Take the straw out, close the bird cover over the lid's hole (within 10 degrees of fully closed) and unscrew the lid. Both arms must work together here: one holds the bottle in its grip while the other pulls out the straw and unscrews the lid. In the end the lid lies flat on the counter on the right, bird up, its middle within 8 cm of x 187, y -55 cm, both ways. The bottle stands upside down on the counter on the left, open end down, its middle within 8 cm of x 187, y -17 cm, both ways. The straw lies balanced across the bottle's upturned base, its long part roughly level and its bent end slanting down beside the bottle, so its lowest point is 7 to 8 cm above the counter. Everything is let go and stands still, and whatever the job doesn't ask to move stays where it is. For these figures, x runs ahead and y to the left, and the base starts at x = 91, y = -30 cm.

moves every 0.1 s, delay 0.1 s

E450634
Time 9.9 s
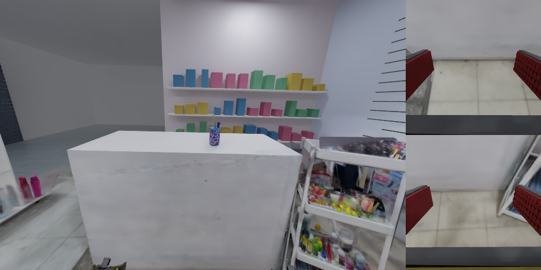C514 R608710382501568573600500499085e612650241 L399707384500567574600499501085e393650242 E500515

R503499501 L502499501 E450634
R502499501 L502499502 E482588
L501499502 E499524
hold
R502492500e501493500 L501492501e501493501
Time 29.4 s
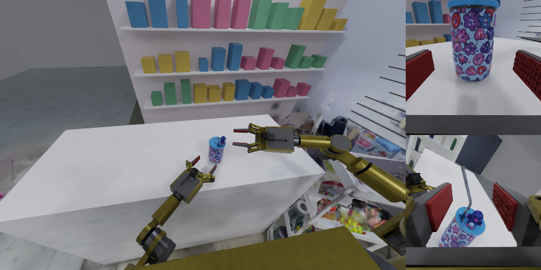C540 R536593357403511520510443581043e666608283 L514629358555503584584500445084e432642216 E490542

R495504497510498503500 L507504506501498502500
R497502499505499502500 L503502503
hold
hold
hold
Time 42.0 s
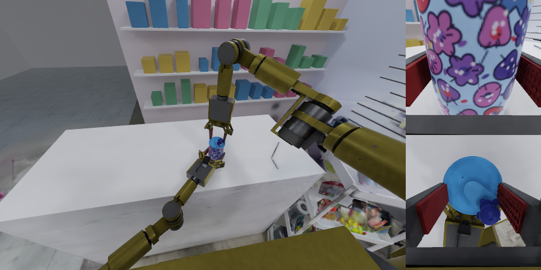C540 R523611372500600500594500465062e583546336 L526632377552503585585499448074e428639247 E490542

R500504500500499500516
R500506500500499500510
R500509500
R500512500
R500515500
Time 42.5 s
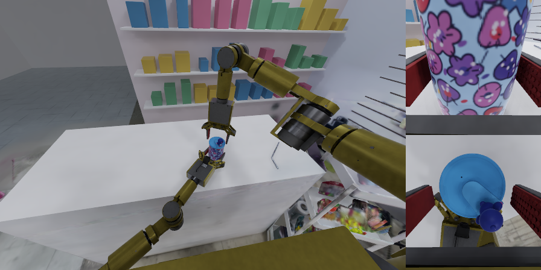C540 R523614372500600499594500467082e584548336 L526632377552503585585499448074e428639247 E490542

R500513500
R501510500
R500505500e500509501
Re499507500
R499501499500500501460
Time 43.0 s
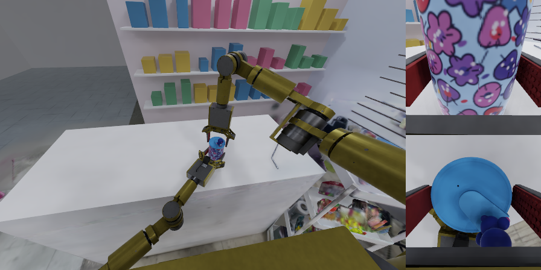C540 R523619373500600500594500466082e585552337 L526632377552503585585499448074e428639247 E490542

R500500499500500500460
R500500500500500500460
R500500500500500500460
R501500500500500500460
hold
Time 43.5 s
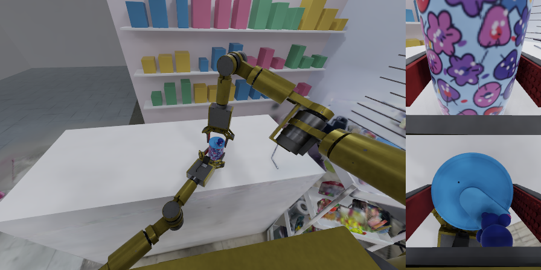C540 R523619372500600500594500467078e584553337 L526632377552503585585499448074e428639247 E490542

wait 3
R500500500500487500490
R500499500500474500490
R500498500500466500490
R500498500500461500490
R500499500500460500490
R500500500500460500490
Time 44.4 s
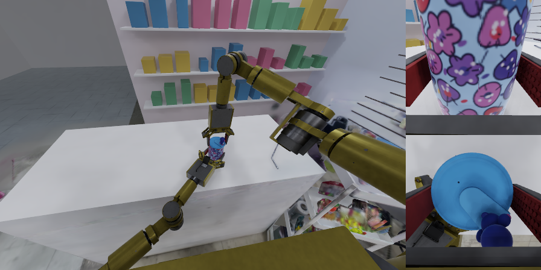C540 R523619372500600500597500526078e585553337 L525632377552503585586499448074e428639247 E490542

R500499500500460500490
R500497500500461500490
R500498500500461500490
R500499500500460500490
R500499500500460500490
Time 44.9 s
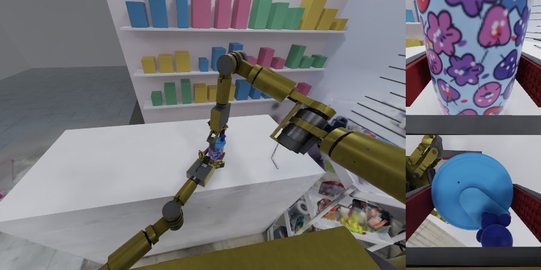C540 R523619372500600499556501583078e585551337 L526632377552503585585499448074e428639247 E490542

R500499500500460500490
R500499500500478500490
R500498500
hold
hold
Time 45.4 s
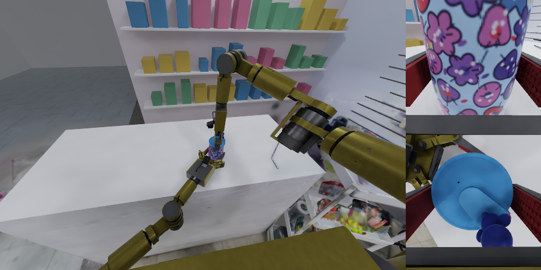C540 R523618372500600500508500600078e584550336 L526632377552503585585499448074e427639247 E490542

hold
R500499500
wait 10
R500496500
R500491500
R500481500 Le488499512
R501473500 Le486499514
R523481499
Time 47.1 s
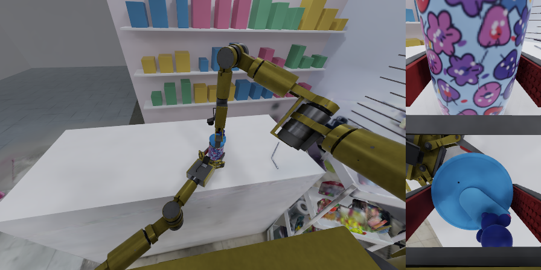C540 R523614372501600499508501600077e583547336 L525632377552503586586499448074e426639248 E490542

R546490497
R557498497
R562503497 Le490498510
R558516498 L500499500e490498510
R551526497
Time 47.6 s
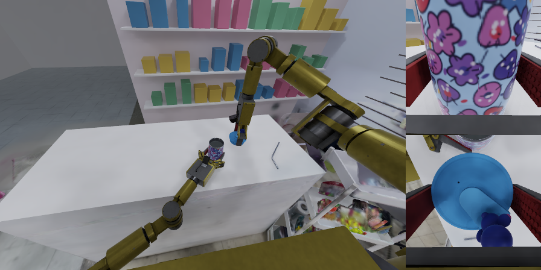C540 R545608370500600500507500600077e605551339 L525632377552503586586499448074e423638251 E490542

R534540498 L497488499504500507490
R516551499 L494477499508500513490
R508555498 L489473496513501521490
R503554499 L483472493519502530490
R501540498e502529496 L477481491520502532490
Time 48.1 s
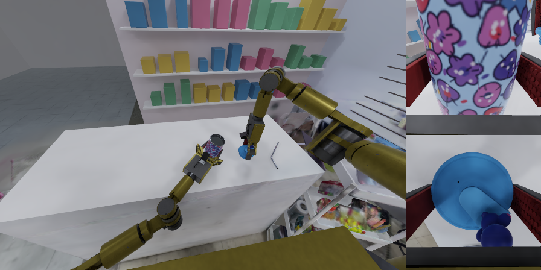C540 R560633369500600500507500600077e622568337 L521622376552502586581531450074e416638255 E490542

R501525498e499522497 L474490489521502533490e460497509
R500516499 L473494489521502534490e464499501
R500511499 L471496489521501534490
R500505500 L472497489521502534490
L472500489521502534490e466498493
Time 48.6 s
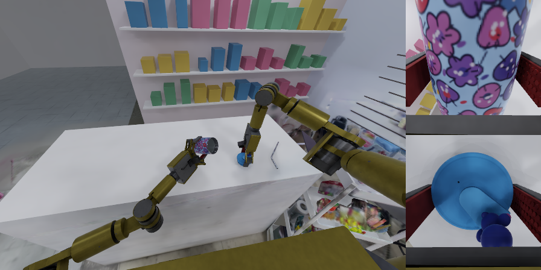C540 R561644368501600499508501600077e623576335 L507615371554499584538590476074e395636261 E490542

L471502489521501533490e467497491
L472503489521500533490
L472506489522501533490
Re497506499 L471508490522501533490
R500494500500500500514e497503500 L470511490522500534490e465489490
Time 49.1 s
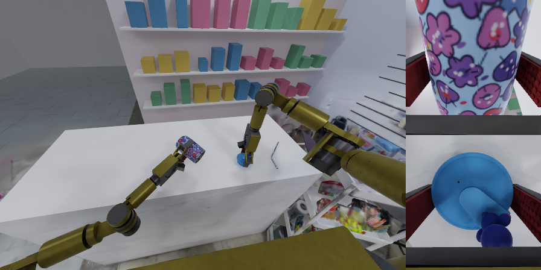C540 R561644368501600499508501600077e623577335 L494613365557498582481597516074e378633258 E490542

R499489500500500500507 L472511490522500533490e466489488
R501470501500500500507 L471513490521500532490
R500454501500500500505 L470513490522500532490
R507454502501508500500 L472516491522500532490e473489483
R514457503501515500500 L473520492521500531490e479494478
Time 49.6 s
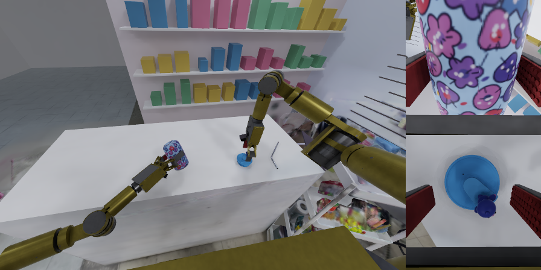C540 R561633368501600499508501600082e621572336 L479617359559496580432551553074e359625253 E490542

R531476504501531500500 L481521497513499520490
R546493505501546500500 L490521499508499512490
R551502505500549500500 L494517500505499508490e504509485
R550503505500548500500 L495514500503499506490e507511483
R551504504500547500490e538501483 L497508500
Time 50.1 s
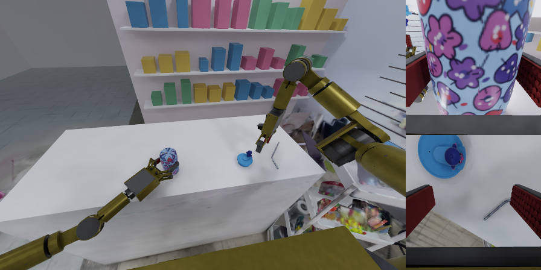C540 R578621370500600500568500573082e632568333 L472626357561498579421506561074e355625245 E490542

R550506504500547500490e537500482 L498503501
R538505503500534499489 Le506507491
R524503502500521500500 Le508509488
R512502501500511500500
R504501500
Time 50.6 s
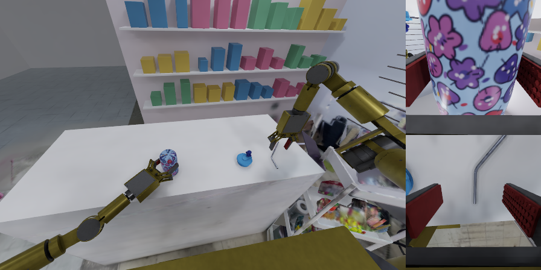C540 R600624371500600499600500508068e647569326 L471628357560498580420504560074e358629239 E490542

hold
hold
hold
hold
hold
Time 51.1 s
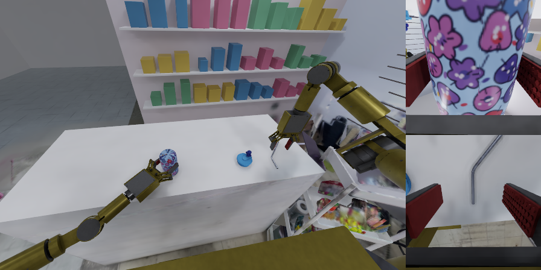C540 R601624372500600500600500507068e648569325 L471629357560498580420504560074e358629240 E490542

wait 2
R500503498500499500494
R501507495500499500494
R502515491500499500478
R503522487500498500483
R503527486500498499473
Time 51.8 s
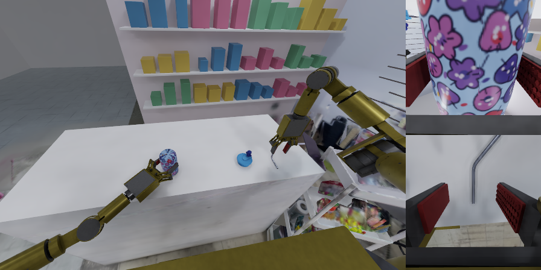C540 R601629369500600500600500509048e650572324 L471628357560498580420504560074e358629240 E490542

R502530487500499499487
R502527493499500500486
R502523497
R501516498
R501510499
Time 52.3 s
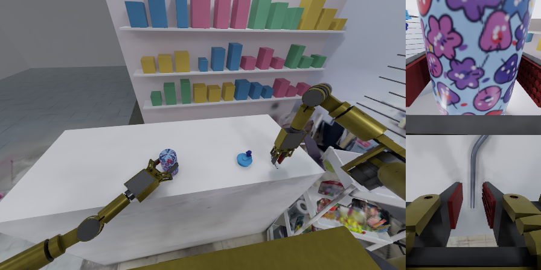C540 R601642365500600499599500510023e654579320 L471628357560498580420504560074e358629240 E490542

R500504500
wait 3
R500501500
hold
R500501500
R500502500
hold
R500502500
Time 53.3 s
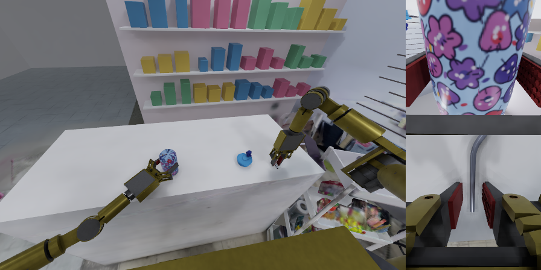C540 R601644365500600499599500510023e654581319 L471628357560498580420504560074e358629240 E490542

hold
R500502500
hold
R500500500
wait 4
R500501500
R500501500500500500478
R500500500500500500478
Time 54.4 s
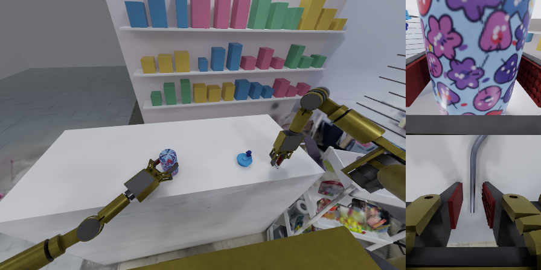C540 R602645365500600500600500510018e654581319 L471628357560498580420504560074e358629239 E490542

R500500500500500500488
hold
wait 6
R499492500
R500484500
R499470501
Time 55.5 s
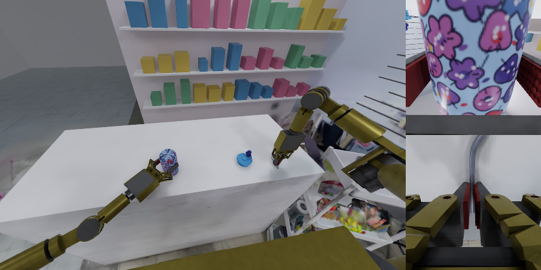C540 R602644365501600499600500510005e654580319 L471628357560498580420504560074e358629240 E490542

R498459501501500501496
R479458502504498509496 Le505505493
R461461502507496516496 Le506506492
R447470502509495521496 L499499500501500500506
R437478502511494525496
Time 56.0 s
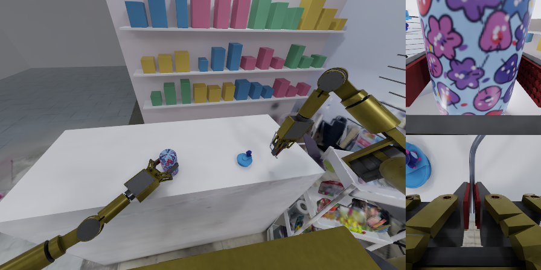C540 R589623365483598506598516515005e654576320 L471628357560498580420504560074e359630238 E490542

R436480502511494526496 L496500494500500501514e501503488
R436481500510494525496e505528485 L492499489500500500509e496501483
R437482499510494525496e503531484 L484499479500500500507
R436483498510494525496 L477498470
R436486492510494525496 L474497468500501500500
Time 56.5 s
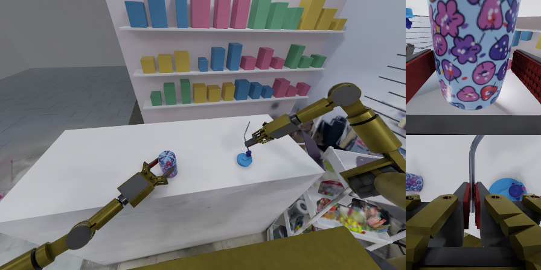C540 R557612367442579520580551531005e656589313 L467627352560498580420504561081e355629233 E490542

R435488487510494524496 L474497469500502501500
R436494479508495522496 L469491475501506502500
R437497474507495521496e477549470 L464487482500509502500
R441502467507495519496e477545466 L462483486502510504500
R443505462506495517496 L462482487502511504500
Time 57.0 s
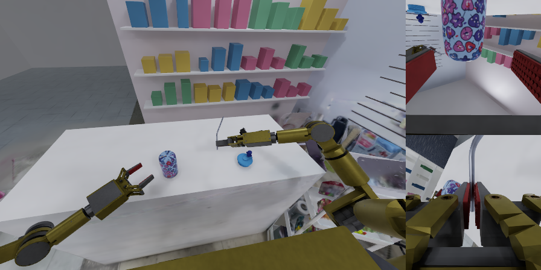C540 R519606358411537524545573552005e643619299 L448621338567498574426505567081e330599232 E490542

R446510458504496515496 L462483487502511504500
R448511456504496514496 L463483489501510503500e487443494
R449511455504496513496 L472490492501507504500e493463491
R450510456503497513496 L482494494501505503500
R463507467502497510496e480514469 L492498496500503501500
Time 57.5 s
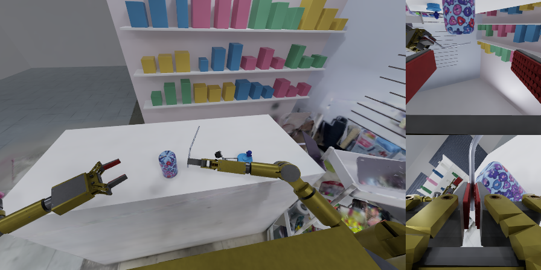C540 R489610337402509520520575564005e626639277 L431612332578499562438501578081e320568233 E490542

R476506478501498506496e489506483 L499501499
R489504490 L501503499
R497500497 L501503498
L501502498
L501502498
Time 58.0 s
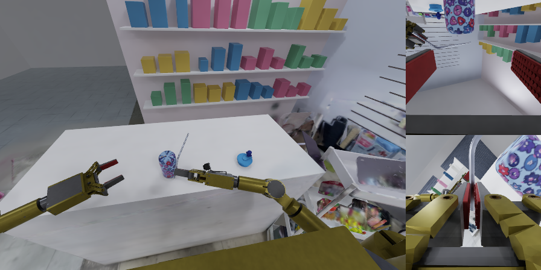C540 R480612328402501518512575565005e620642268 L429612332579499561439500579081e320566233 E490542

hold
hold
hold
R495502501
R490503502
